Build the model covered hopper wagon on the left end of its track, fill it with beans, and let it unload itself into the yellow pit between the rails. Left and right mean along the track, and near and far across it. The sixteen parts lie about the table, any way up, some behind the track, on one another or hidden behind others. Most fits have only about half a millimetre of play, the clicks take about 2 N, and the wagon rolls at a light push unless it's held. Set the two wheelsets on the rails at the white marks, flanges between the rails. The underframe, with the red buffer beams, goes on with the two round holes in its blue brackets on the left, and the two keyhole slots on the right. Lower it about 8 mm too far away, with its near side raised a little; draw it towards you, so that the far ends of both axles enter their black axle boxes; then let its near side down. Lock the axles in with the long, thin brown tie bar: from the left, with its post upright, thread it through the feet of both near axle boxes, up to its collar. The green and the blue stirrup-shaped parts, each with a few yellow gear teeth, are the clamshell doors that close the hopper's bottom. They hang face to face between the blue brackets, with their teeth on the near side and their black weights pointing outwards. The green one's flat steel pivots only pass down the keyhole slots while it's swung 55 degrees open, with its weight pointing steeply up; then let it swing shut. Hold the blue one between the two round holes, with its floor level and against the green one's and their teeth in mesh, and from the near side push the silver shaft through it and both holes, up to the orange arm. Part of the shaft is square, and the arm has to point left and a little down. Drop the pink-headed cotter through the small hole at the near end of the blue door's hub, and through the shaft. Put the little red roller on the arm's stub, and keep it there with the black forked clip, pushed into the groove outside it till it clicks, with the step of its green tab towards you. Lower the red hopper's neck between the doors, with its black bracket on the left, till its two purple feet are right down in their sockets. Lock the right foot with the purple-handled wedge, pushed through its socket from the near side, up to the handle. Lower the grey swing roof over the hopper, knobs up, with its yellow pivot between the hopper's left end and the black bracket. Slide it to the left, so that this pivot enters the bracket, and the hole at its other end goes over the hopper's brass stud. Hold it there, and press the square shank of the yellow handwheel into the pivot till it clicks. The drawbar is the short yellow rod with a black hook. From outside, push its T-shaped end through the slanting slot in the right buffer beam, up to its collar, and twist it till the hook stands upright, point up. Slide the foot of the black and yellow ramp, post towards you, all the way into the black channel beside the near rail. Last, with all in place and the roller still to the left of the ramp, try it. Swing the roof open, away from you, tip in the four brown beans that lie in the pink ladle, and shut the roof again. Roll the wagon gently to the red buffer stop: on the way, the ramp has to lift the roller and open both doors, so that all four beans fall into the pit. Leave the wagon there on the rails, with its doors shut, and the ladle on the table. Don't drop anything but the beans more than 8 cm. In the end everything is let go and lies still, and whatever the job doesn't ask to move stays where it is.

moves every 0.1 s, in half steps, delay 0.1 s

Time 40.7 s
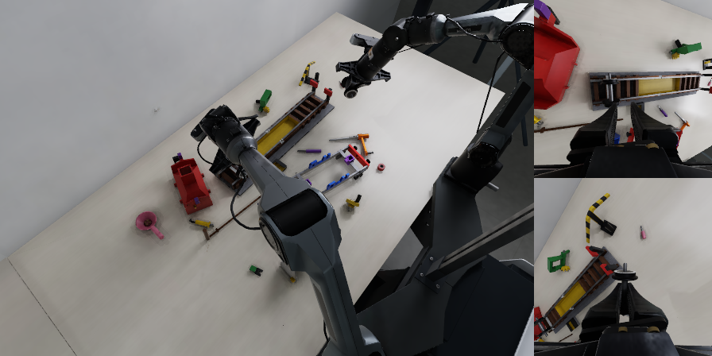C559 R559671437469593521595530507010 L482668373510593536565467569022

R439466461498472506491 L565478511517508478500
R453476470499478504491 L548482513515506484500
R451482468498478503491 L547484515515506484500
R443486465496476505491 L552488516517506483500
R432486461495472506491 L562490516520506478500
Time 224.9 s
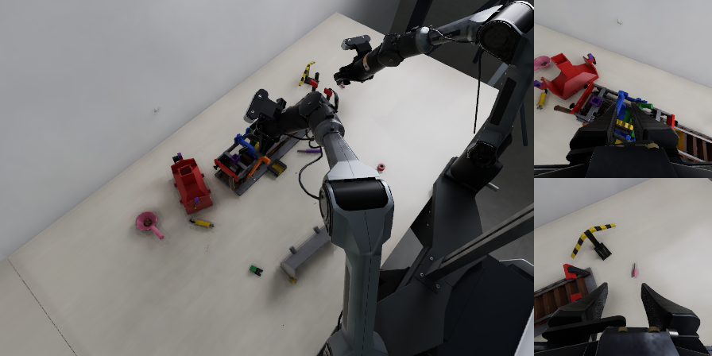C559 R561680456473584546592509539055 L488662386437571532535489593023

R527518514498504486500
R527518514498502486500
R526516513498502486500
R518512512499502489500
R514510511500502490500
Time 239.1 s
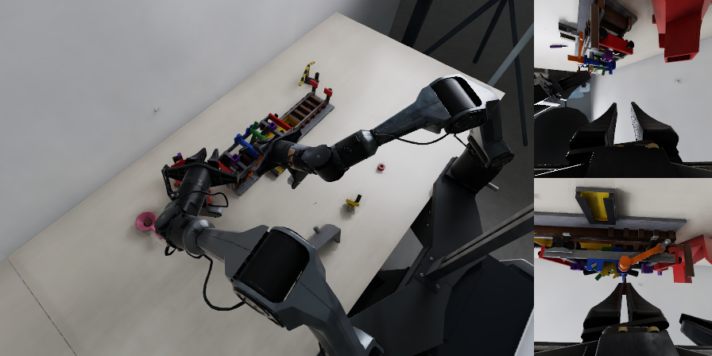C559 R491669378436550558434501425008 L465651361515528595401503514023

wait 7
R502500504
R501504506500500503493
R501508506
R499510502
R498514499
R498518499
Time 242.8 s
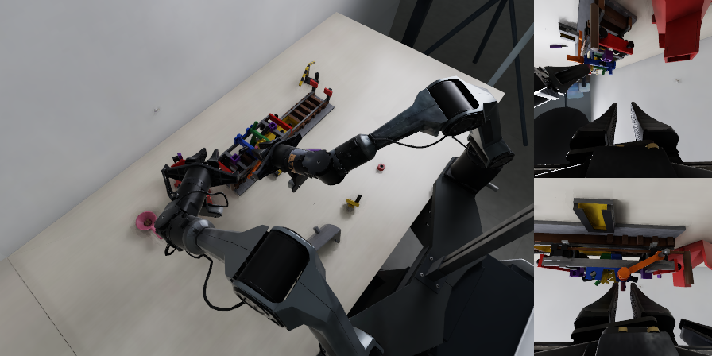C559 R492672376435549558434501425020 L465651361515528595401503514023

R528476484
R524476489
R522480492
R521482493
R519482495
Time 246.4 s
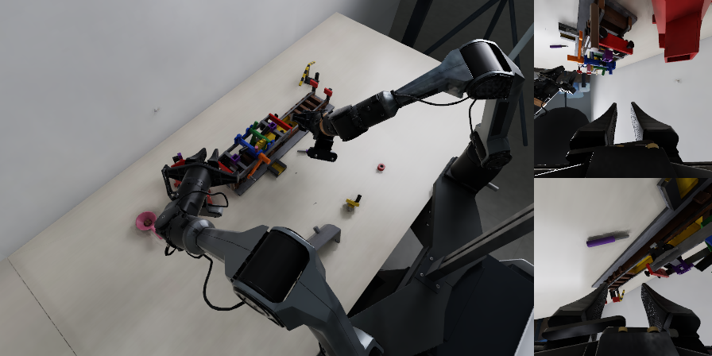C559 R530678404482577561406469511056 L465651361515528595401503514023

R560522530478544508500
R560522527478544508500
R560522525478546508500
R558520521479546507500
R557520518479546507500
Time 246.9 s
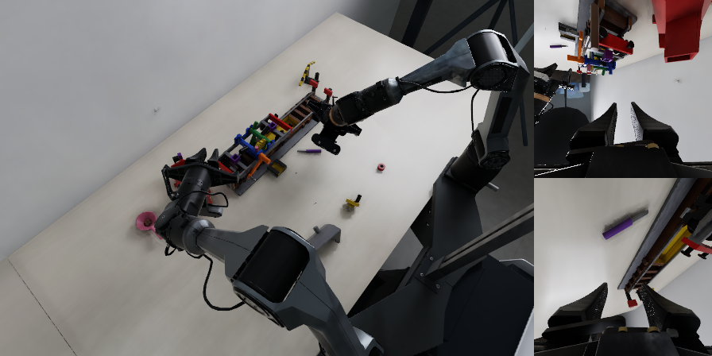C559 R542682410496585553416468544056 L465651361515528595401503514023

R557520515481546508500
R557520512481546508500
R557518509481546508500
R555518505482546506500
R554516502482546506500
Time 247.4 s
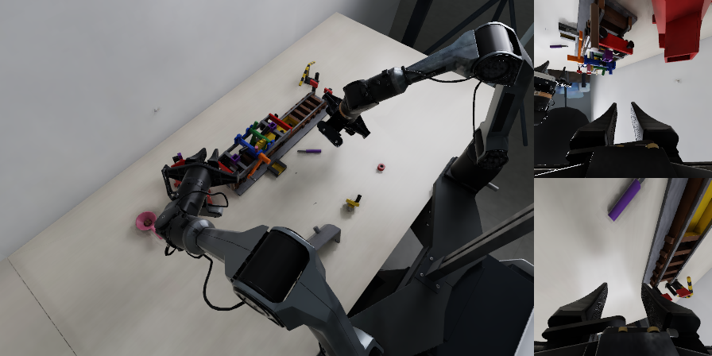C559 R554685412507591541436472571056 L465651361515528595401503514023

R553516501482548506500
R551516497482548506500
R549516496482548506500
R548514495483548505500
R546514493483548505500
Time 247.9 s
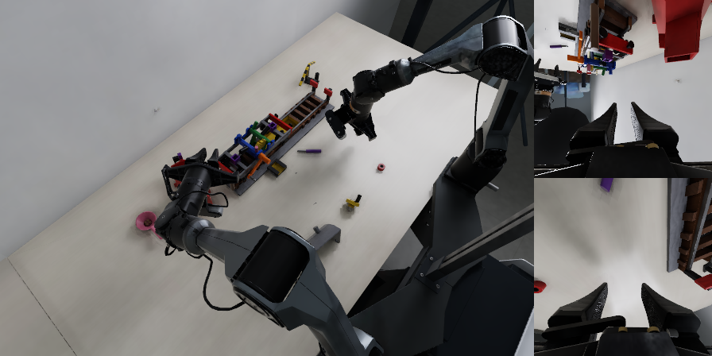C559 R564687411515595527463480591056 L465651361515528595401503514023

R544512489483548505500
R543512488483548505500
R540510486483548505500
R538510484485548506500
R537508483486548504500
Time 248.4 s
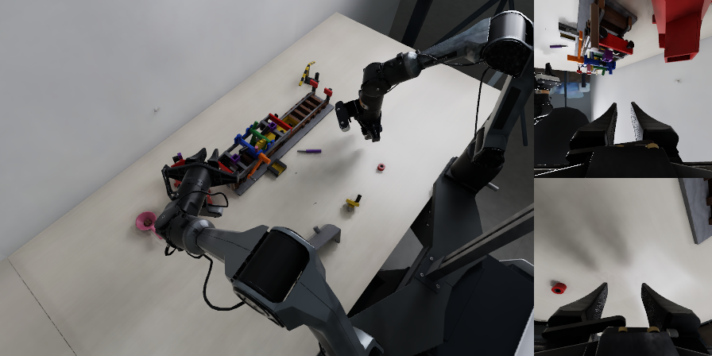C559 R572689409519597512492489599056 L465651361515528595401503514023

R535508482485548503500
R532508482485548503500
R531508481485548503500
R527506478485548503500
R526504477485548503500
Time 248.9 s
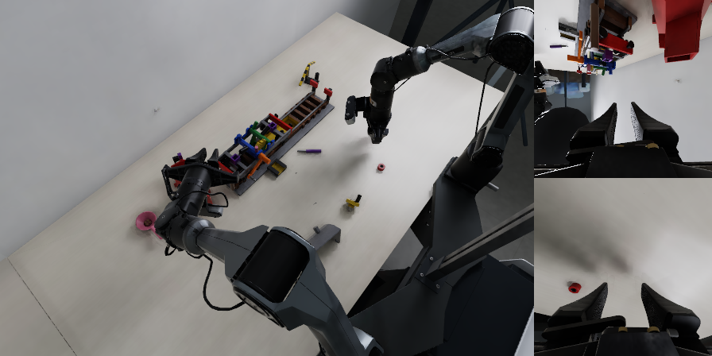C559 R579690406519598497525499597056 L465651361515528595401503514023

R523504478486548502500
R523504478484550500500
R520502478484550500500
R517502478484548500500
R516500477484548500500
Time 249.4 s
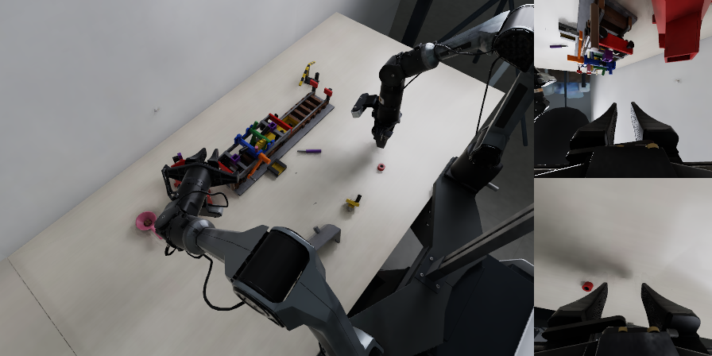C559 R584690401514597480558509581056 L465651361515528595401503514023

R513500477484548500500
R513500477484548500500
R510500478484548500500
R509498479484548500500
R506496479483550499500
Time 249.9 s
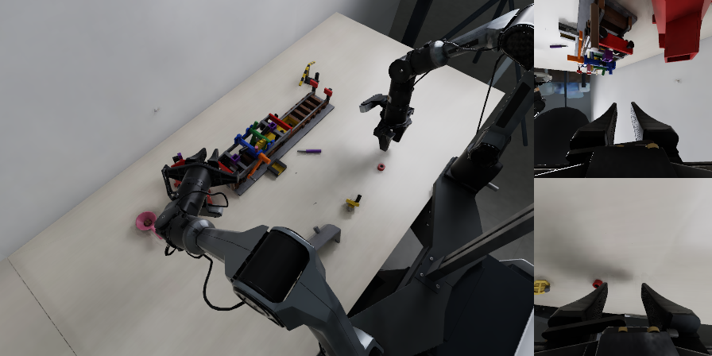C559 R587690396506594468579515560056 L465651361515528595401503514023

R505496478483548499500
R503496480483548499500
R501496480481548498500
R499496482483548496500
R498494483483548496500
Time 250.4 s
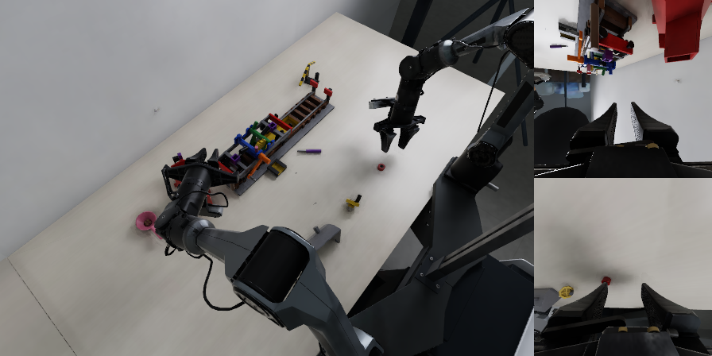C559 R589689392495590457594519529056 L465651361515528595401503514023

R498494483481548498500
R497492485481548498500
R496492486481548498500
R494492488480548497500
R493492489480548497500
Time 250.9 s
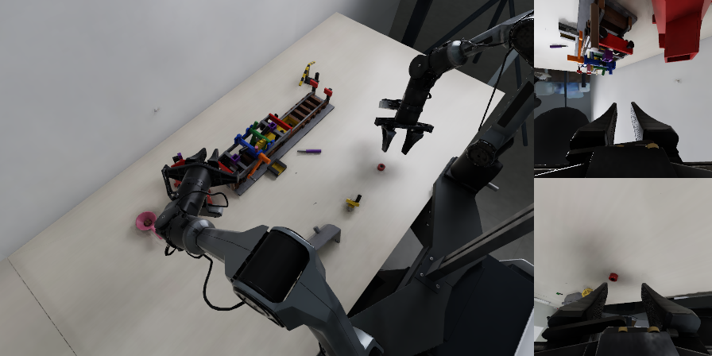C559 R589687388482585450598519495056 L465651361515528595401503514023

R492492491480546497500
R491492493480546497500
R491492493477546497500
R489492494477546497500
R489492494477546497500
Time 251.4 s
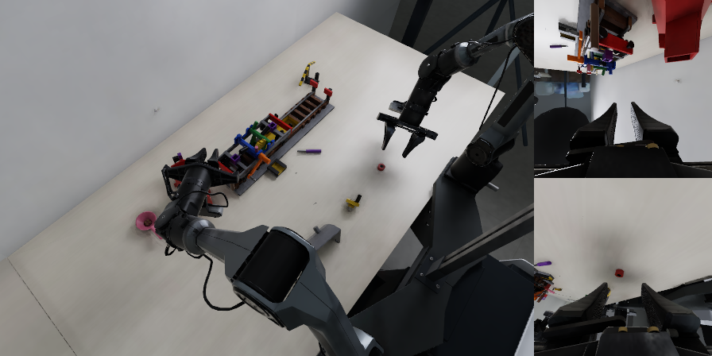C559 R587685386467578447592513463056 L465651361515528595401503514023

R491492495477546497500
R491492495475546496500
R491494495474546494500
R494496498483532496500
R496498499488516498500
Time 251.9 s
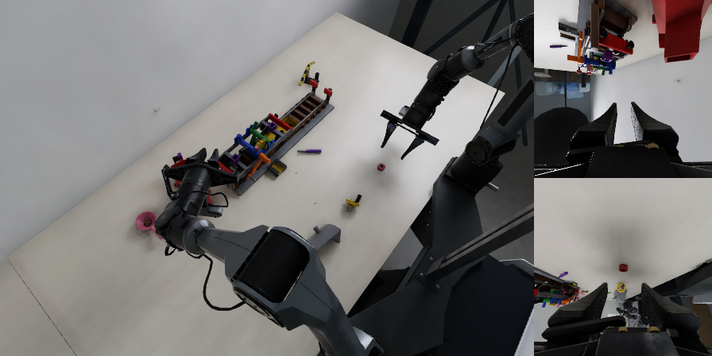C559 R586684385453571448575502434056 L465651361515528595401503514023

R499500502496506499500
hold
hold
hold
R494516495499502502482
R486532489500500500482
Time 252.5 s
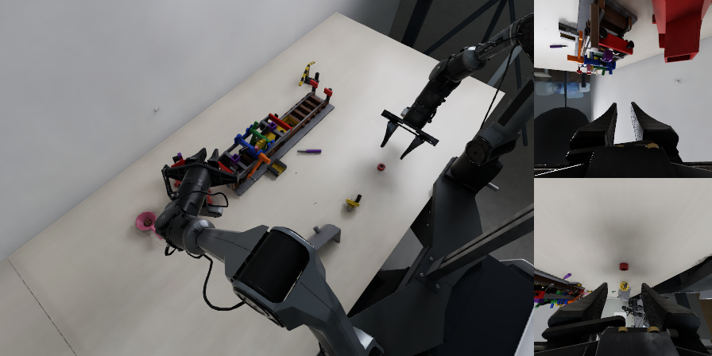C559 R585684384451570448573500432048 L465651361515528595401503514023

R483544483500498500491
R484548485
R489538488
R490532490
R492526488
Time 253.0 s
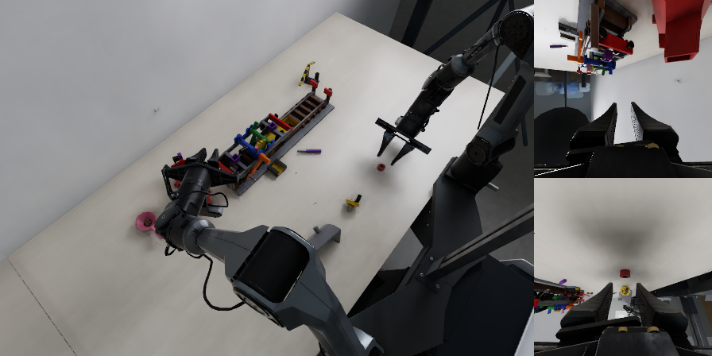C559 R582690382451569447573500432039 L465651361515528595401503514023

R492524488
R496520492
R496520492
R497520490
R496520489
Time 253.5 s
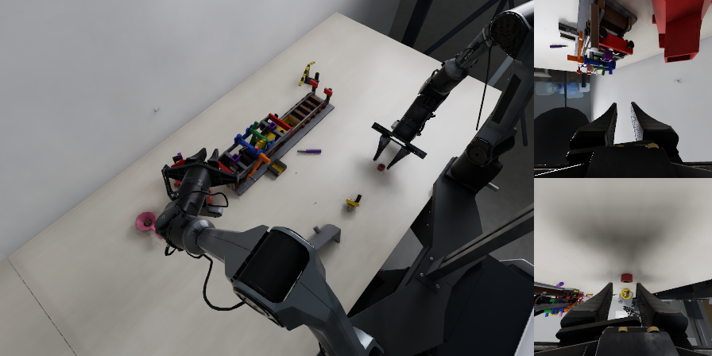C559 R580693380450569448573501432039 L465651361515528595401503514023

R496522489
R499518492
R502514494
R505510497
R505510497
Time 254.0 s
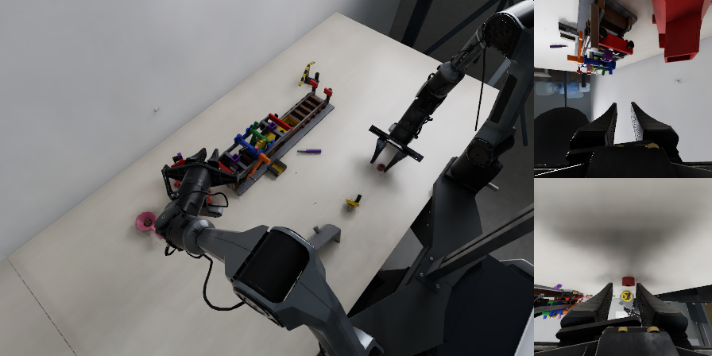C559 R579694379450569448573501431039 L465651361515528595401503514023

R505510497
R505510497
R505508497
R504504498
hold
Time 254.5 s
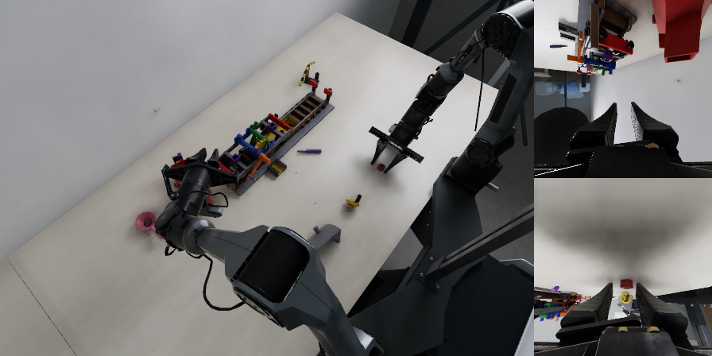C559 R579695379451570448573501432039 L465651361515528595401503514023

hold
hold
R500500500500500500462
R500500500500500500462
R500500500500500500477
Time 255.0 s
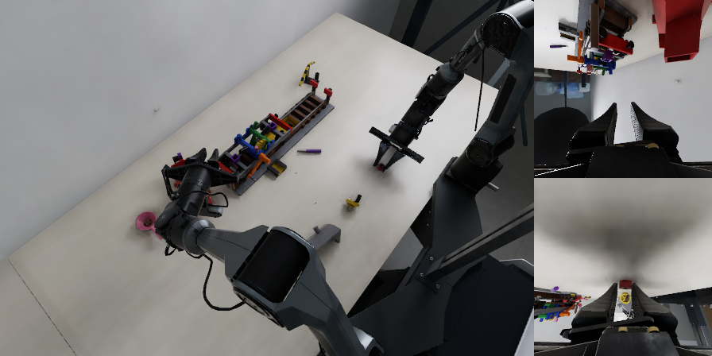C559 R579695379451570448574501432019 L465651361515528595401503514023

R500500500500500500482
R500500500500500500482
R500500500500500500482
R500490500
R501480498
R501460498
R501442496
R501428493
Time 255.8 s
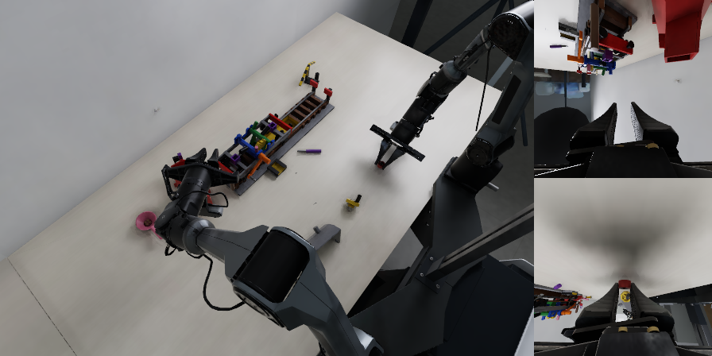C559 R579691379451571450573502432019 L465651361515528595401503514023

R502424491
R499444494
R497468500
R496484502
R495488503
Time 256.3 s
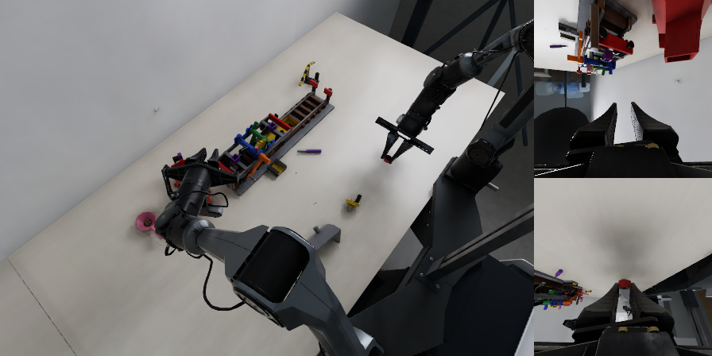C559 R580683378452571448573499432019 L465651361515528595401503514023

R495488503
R495488503
R495490503
R499494502
hold
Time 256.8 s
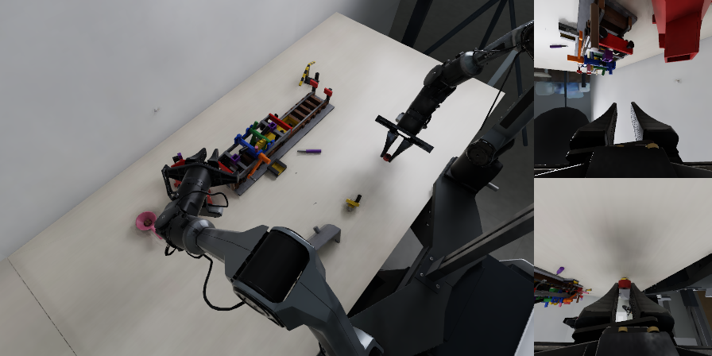C559 R580682378452570448574500432019 L465651361515528595401503514023

hold
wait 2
R485492519513496506490
R472484539527492511490
R459478552539490516490
R454478558543492517490
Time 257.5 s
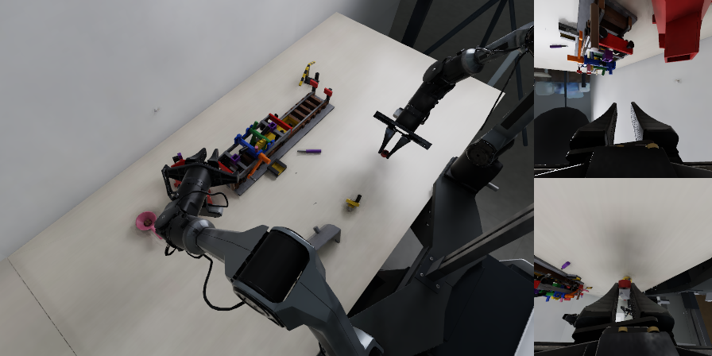C559 R576679382450572453576510436019 L465651361515528595401503514023

R448478561546492516490
R444476563547490515490
R438474561549490516490
R434470560549490516490
R428468555549490516490
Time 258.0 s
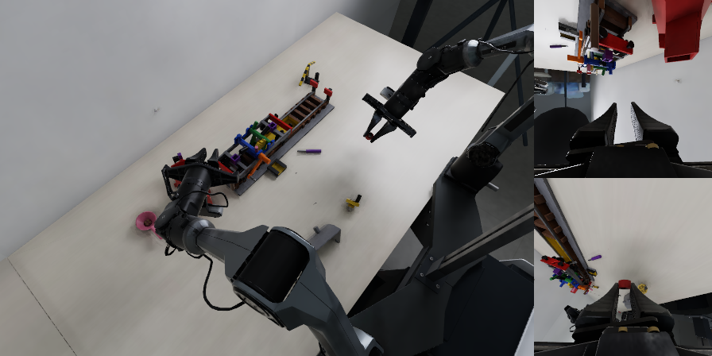C559 R565673393445578471578536448019 L465651361515528595401503514023

R425466552547490517490
R446476539534494512490
R444474535534494512490
R435472533536494513490
R442476531531494512490
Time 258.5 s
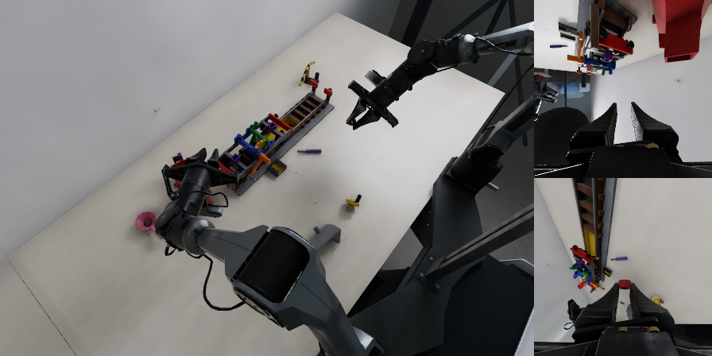C559 R553667398439578483577552463019 L465651361515528595401503514023

R438476530531496512490
R432476525534494512490
R437480521531494512490
R431478516533494513490
R424478511534492515490
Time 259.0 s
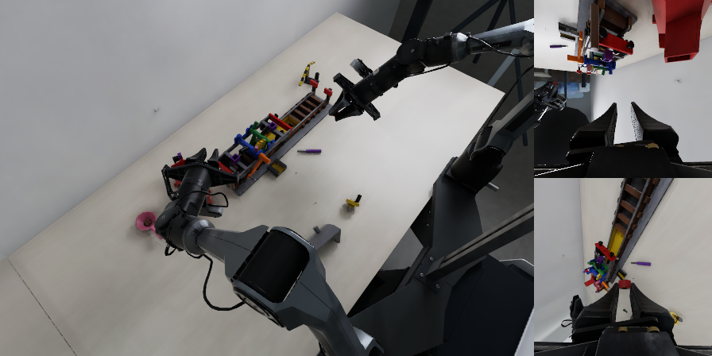C559 R541661401433574494574564478019 L465651361515528595401503514023

R428480509530494514490
R425482501531494512490
R420486495533494513490
R427488493530494514490
R427498485528492512490
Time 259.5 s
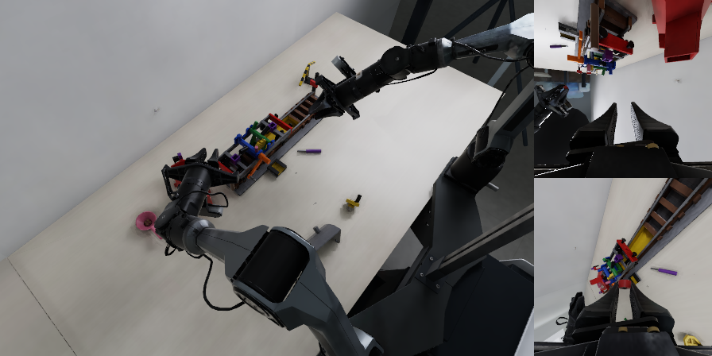C559 R525658398427568503568573498019 L465651361515528595401503514023

R426506477530492511490
R428508475528494510490
R432510466530494511490
R434512460528492512490
R434514455530490514490
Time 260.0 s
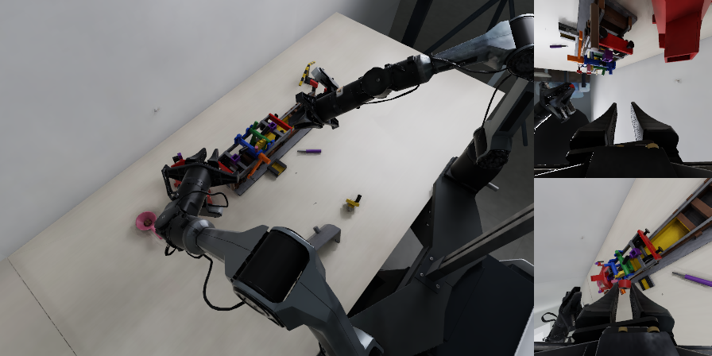C559 R513659390423564507564576513019 L465651361515528595401503514023

R452508474522494510490
R457510471522494510490
R454512461523494513490
R449514449527492514490
R450520437526490513490
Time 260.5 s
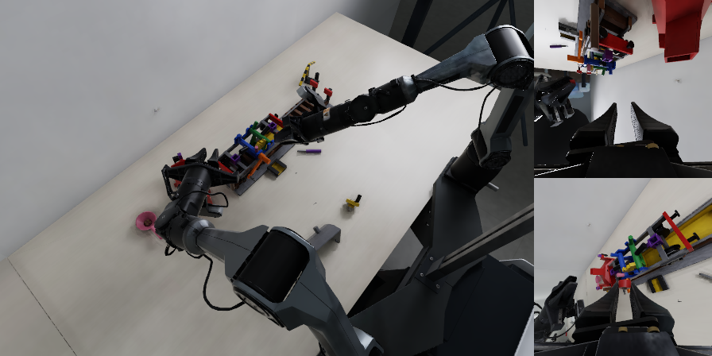C559 R502664378419558509558576530019 L465651361515528595401503514023

R456524437526488513490
R459524439526490513490
R466536447524492512490
R471544453522492507490
R476544466518494507490
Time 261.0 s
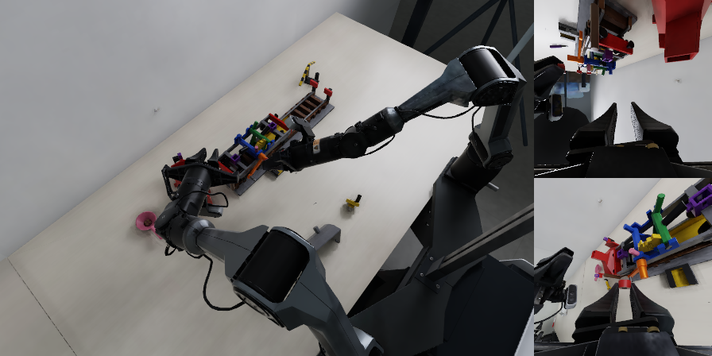C559 R496672363416554508552573545019 L465651361515528595401503514023

R480536474516496505490
R480528484515498507490
R482522491512498507490
R484518495512498507490
R487510500509500507490
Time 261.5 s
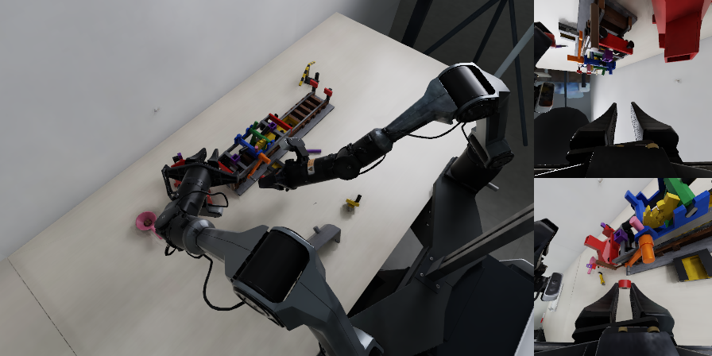C559 R494680358416554509550570551019 L465651361515528595401503514023

R486506504507500508490
R487504507505502507490
R487506510505502507490
R486508512507502508490
R486508512507502508490
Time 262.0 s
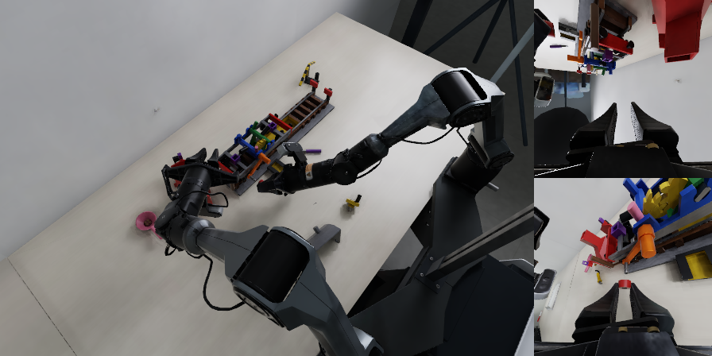C559 R493683358416554508550569552019 L465651361515528595401503514023

R487506513505502507490
R487500513505502507490
R490494512505502507490
R492492514505502507490
R492492514505502507490
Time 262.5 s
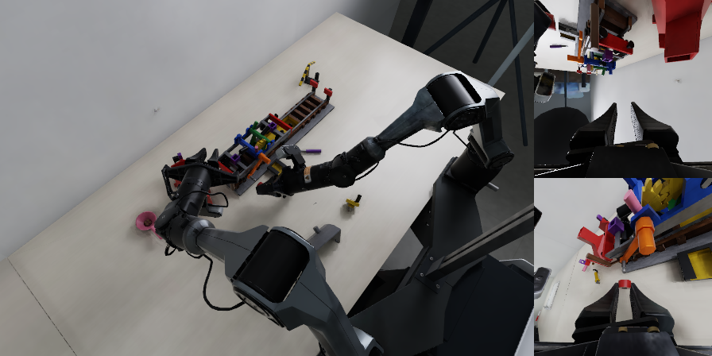C559 R492685357416554508549569553019 L465651361515528595401503514023

R492492514505504507490
R492494514503504505490
R495496509
R498498506
hold
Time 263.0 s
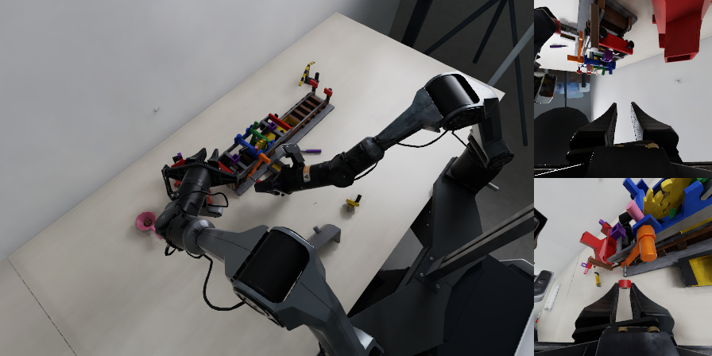C559 R491684359415551510548569554019 L465651361515528595401503514023

hold
hold
hold
R499502502
R496502502
